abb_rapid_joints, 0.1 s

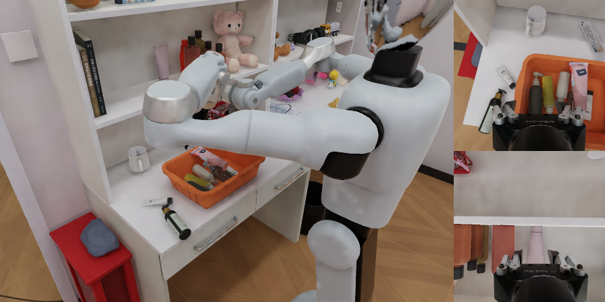R joints 24 65 -74 98 -87 -12 -80, 707 -94 398, 98 -16 -11, 16 99 -1, 47. L joints -32 -52 68 -97 -166 23 -77, 548 98 267, 33 -2 -94, 5 -100 3, 75. Camera -159 778 835, 54 -66 -53, -78 -63 0
T_ROB_R: MoveAbsJ [23.7,65.2,-74.3,98.0,-86.8,-11.6,-80.3], vmax, fine, tool0;
T_ROB_R: g_MoveTo 47.2;
T_ROB_L: MoveAbsJ [-31.7,-51.8,67.6,-97.3,-166.0,23.2,-76.9], vmax, fine, tool0;
T_ROB_L: g_MoveTo 75.2;

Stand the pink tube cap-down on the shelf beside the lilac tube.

T_ROB_R: MoveAbsJ [24.2,61.7,-72.7,103.8,-80.8,-8.7,-80.9], vmax, fine, tool0;
T_ROB_R: g_MoveTo 41.9;
T_ROB_L: g_MoveTo 73.8;
